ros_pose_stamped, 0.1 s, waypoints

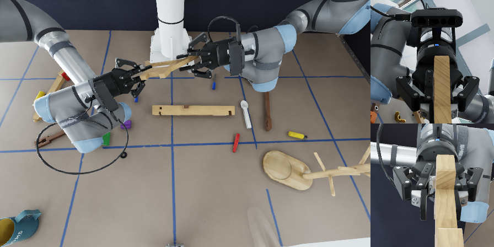R 427 -74 302, -46 89 0, 47 24 -85, 15. L 424 34 329, 3 -96 -26, -47 -25 85, 36. Camera 807 5 703, -41 7 -91, 6 100 5
right_pose: {position: {x: 0.4274, y: -0.0737, z: 0.3023}, orientation: {x: -0.615, y: -0.348, z: -0.026, w: 0.707}}
right_gripper: {position: 0.0149}
left_pose: {position: {x: 0.4238, y: 0.0338, z: 0.3295}, orientation: {x: 0.774, y: -0.184, z: 0.155, w: 0.586}}
left_gripper: {position: 0.0361}

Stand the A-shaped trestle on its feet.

right_pose: {position: {x: 0.4268, y: -0.0732, z: 0.3028}, orientation: {x: -0.612, y: -0.354, z: -0.026, w: 0.707}}
right_gripper: {position: 0.0000}
left_pose: {position: {x: 0.4224, y: 0.1096, z: 0.3491}, orientation: {x: 0.773, y: -0.183, z: 0.157, w: 0.587}}
left_gripper: {position: 0.0358}
